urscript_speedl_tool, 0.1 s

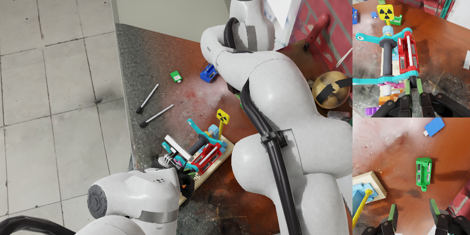R 221 1056 728, 13 97 -18, 83 0 56, 61. L 32 1009 429, 55 70 46, 73 -13 -67, 13. Camera 1208, 0 86 51, 100 0 0

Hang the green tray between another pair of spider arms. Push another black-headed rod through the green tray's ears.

speedl(in_tool([0.043, 0.065, 0.132, 0.02, -0.02, 0.08]), a=5) # right
rq_move(78) # right
speedl(in_tool([0.000, 0.000, 0.000, -0.04, 0.00, -0.01]), a=5) # left
rq_move(255) # left
